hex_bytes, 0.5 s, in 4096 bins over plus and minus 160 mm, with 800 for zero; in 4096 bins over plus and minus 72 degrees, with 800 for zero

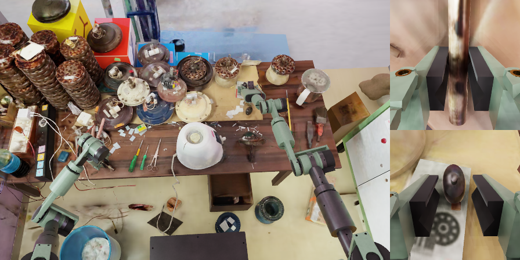R 264 1324 833, -6 67 74, 100 -1 9, 29. L -432 1332 420, -8 100 5, 52 0 85, 16. Camera 1348, 0 91 40, 100 0 0

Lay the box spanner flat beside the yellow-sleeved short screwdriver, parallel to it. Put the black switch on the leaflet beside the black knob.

8247D769680080080092C6E67F767C804802805E76
